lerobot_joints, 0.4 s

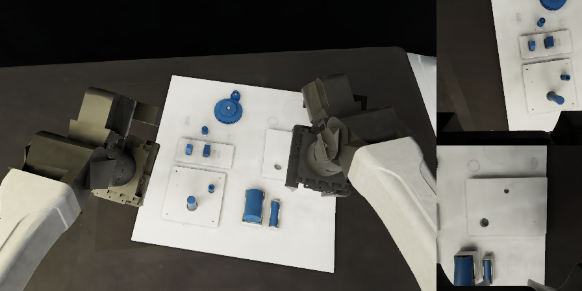R joints 9 105 88 -59 5 22, 351 -193 103, 24 -5 -97, -24 -97 -1, 50. L joints -20 104 90 -54 0 0, 362 117 119, 35 -13 -93, -35 -94 0, 40. Camera 154 -14 735, 42 -4 -91, -7 -100 1
{"right_j1.pos": 8.6, "right_j2.pos": 104.8, "right_j3.pos": 87.5, "right_j4.pos": -59.4, "right_j5.pos": 4.6, "right_j6.pos": 22.1, "right_grip.pos": 68, "left_j1.pos": -20.1, "left_j2.pos": 104.2, "left_j3.pos": 89.6, "left_j4.pos": -53.7, "left_j5.pos": -0.1, "left_j6.pos": 0.3, "left_grip.pos": 54}

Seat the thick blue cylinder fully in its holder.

{"right_j1.pos": 17.8, "right_j2.pos": 109.5, "right_j3.pos": 91.2, "right_j4.pos": -64.2, "right_j5.pos": 4.4, "right_j6.pos": 31.7, "right_grip.pos": 68, "left_j1.pos": -20.1, "left_j2.pos": 104.2, "left_j3.pos": 89.6, "left_j4.pos": -53.7, "left_j5.pos": -0.1, "left_j6.pos": 0.3, "left_grip.pos": 54}
